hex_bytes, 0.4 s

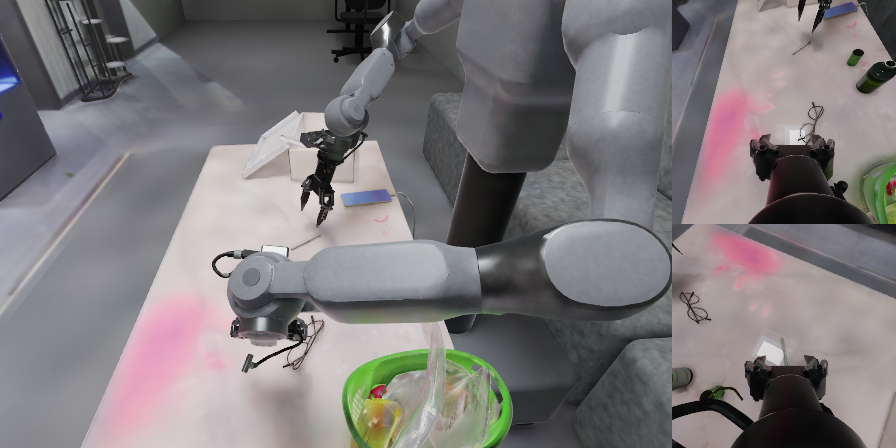R -71 624 849, -31 94 -17, -52 -2 85, 88. L -125 617 446, -13 90 42, 99 13 4, 88. Camera 713, 0 61 80, 100 0 0

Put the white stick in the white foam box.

8057828B287E62E7060008A99B08C8613730A9D000
